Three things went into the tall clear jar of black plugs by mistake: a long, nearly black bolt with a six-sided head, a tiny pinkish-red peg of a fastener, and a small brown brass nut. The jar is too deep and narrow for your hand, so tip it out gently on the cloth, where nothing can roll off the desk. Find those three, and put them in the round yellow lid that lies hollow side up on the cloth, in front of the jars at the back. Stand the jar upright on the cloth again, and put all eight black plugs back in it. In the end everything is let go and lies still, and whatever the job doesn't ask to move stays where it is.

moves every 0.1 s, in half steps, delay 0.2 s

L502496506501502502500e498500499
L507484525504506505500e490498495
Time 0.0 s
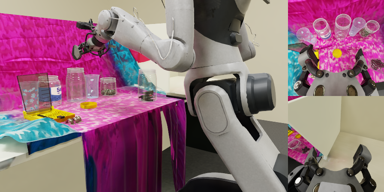C511 R556488661407529523525504597121e628508580 L431513539441557558571501571121e526509458

L516470549507512510500e478498490
L531454572510520514500e466496485
L546446589513526515500e457492479
L564444600514532519500e449488475
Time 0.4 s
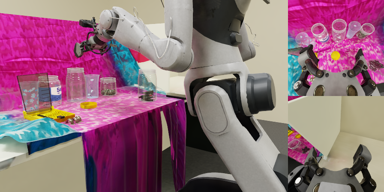C511 R556488661407529523525504597121e628508580 L434508548443551564576502565121e522509456

L586450602514536519500e444484471
L606458599513538517500e439480468
L621472588513540515500e434474465
L633492570510540512500e433466461
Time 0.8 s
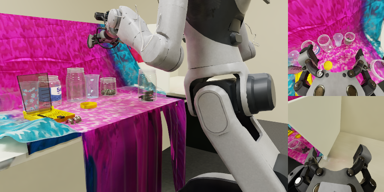C511 R556488661407529523525504597121e628508580 L447498566453538579587506549121e513506451

L639514547506538507500e432460459
L641532526503536503500e434454459
L634550503501534502500e438448458
L621564478496530499500e442442456
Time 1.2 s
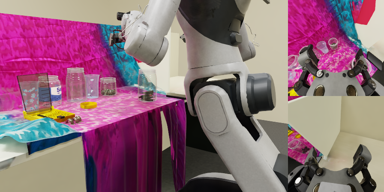C511 R556488661407529523525504597121e628508580 L474497579473529592596509525121e500499443

L602576456490524495500e446438457
L585580440490518493500e453436459
L566580427488512493500e461434459
L550578415486508494500e468434461
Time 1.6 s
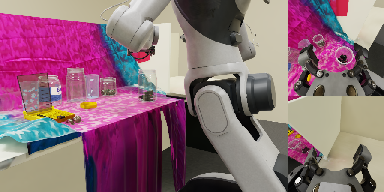C511 R556488661407529523525504597121e628508580 L497510574491531595600507507121e489488435

L535570411488504493500e475436464
L523562412486500494500e480440468
L513552417486496496500e486448473
L506540427489496497500e491454476
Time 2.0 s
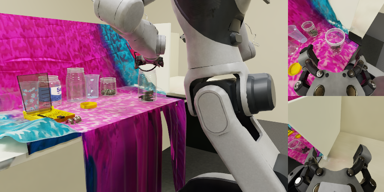C511 R556488661407529523525504597121e628508580 L506526555497541591600501503121e482474427

L503534439491496496500e494462481
L499522454493496498500e496472487
L500512473e498484492
L501502489e499494496
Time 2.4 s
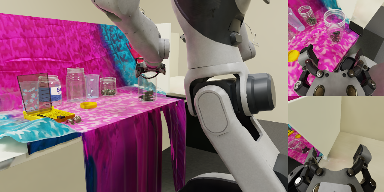C511 R556488661407529523525504597121e628508580 L506533544495546589600500506121e481467423

hold
hold
hold
hold
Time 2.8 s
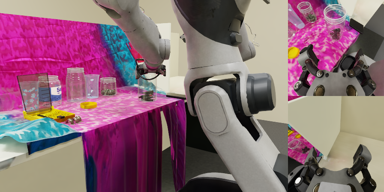C511 R556488661407529523525504597121e628508580 L506533541495547588600500506121e481467423

L499510519508500500500
L496520537517500501500
L495534549523500502500
L495536554525500501500
L495528535516500499500
L496522530513498501500
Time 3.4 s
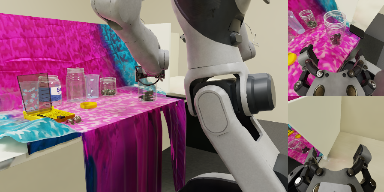C511 R556488661407529523525504597121e628508580 L506538550494532595600500506121e482474428

L497520532515498502500
L499520532515500500500
L497520524510500499500
L496512516
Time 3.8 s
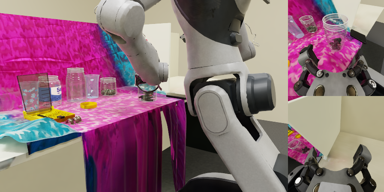C511 R556488661407529523525504597121e628508580 L505541556494523597600499506121e484482433

L498508513504500501500
L499508513506500500500
L498510513506500500500
L499510513506500500500
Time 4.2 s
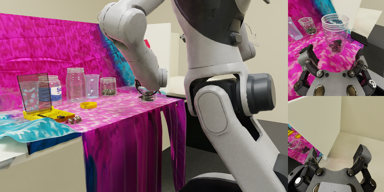C511 R556488661407529523525504597121e628508580 L504543559494517598600499506121e485486436

L498508513506500500500
L499510513506500500500
L498506509
L499504504
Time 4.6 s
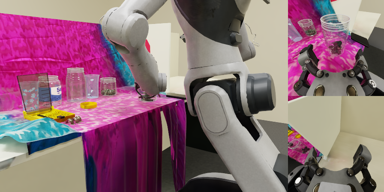C511 R556488661407529523525504597121e628508580 L504544561494513599600500506121e486488439

hold
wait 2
L497506524506500500500
L497512547513500501500
L495510562511500501500
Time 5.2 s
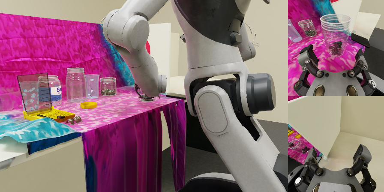C511 R556488661407529523525504597121e628508580 L504545563494511599600500506121e487490441

L493506569
L492502565
L494500558
L494500537
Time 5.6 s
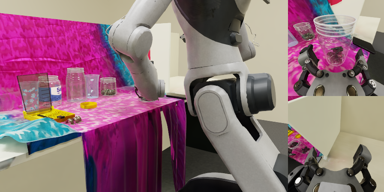C511 R556488661407529523525504597121e628508580 L504547576494506600600499506121e490496450

L495498520
L497502505500498500464
L499500502500498500464
L498500501500500500476
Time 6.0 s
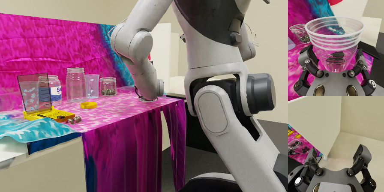C511 R556488661407529523525504597121e628508580 L503547581494506600600500506115e490498455

L500500500500500500480
L498500501500500500480
L498500501500500500480
L494480487495498491490
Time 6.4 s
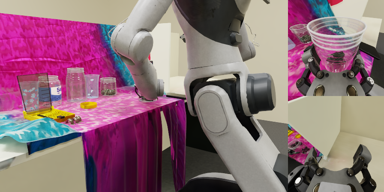C511 R556488661407529523525504597121e628508580 L503547581494505600600499506106e489497453

L490458474491496484490
L487450462489494476490
L487456454487492470490
L487470449485492469490
L487480449485492469490
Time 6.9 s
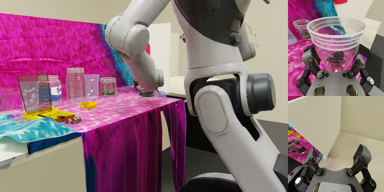C511 R556488661407529523525504597121e628508580 L500541574491516598598484512106e486492445

L486486450485494471490
L486488450485494471490
L486490450485492469490
L488494451485492469490
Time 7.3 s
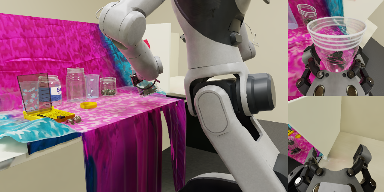C511 R556488661407529523525504597121e628508580 L497539565490529595592466519106e484485436

L486498452483492471490
L486500450483492471490
L486502450485494469490
L486506450485494469490
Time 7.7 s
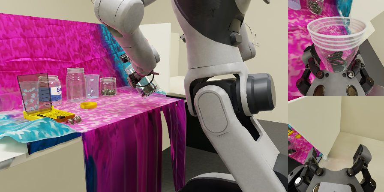C511 R556488661407529523525504597121e628508580 L494540554493542590581450530106e483476428

L482508451483492471490
L484510453483492471490
L484512453485492471490
L484514451485492471490
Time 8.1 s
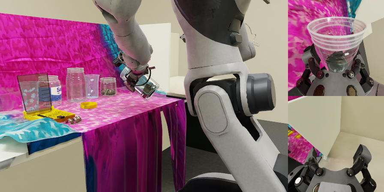C511 R556488661407529523525504597121e628508580 L491542544499554584565437542106e482467422

L483518449483492471490
L481520449483492471490
L482518451483492471490
L478516452483492471490
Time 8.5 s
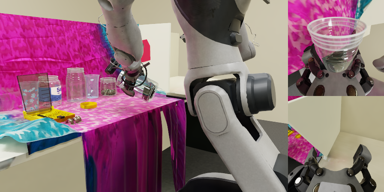C511 R556488661407529523525504597121e628508580 L489547532509564576545429554106e481459419

L478512452483492471490
L477510450483492471490
L480508452483492471490
L478506454484492473490
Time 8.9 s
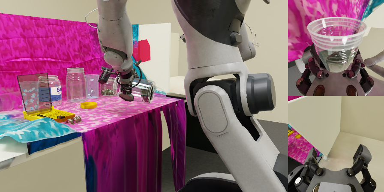C511 R556488661407529523525504597121e628508580 L486551522519570569527429564106e481455417

L484502473492496486490
L485502477492496488490
L491500476491496484490
L484502473492494486490
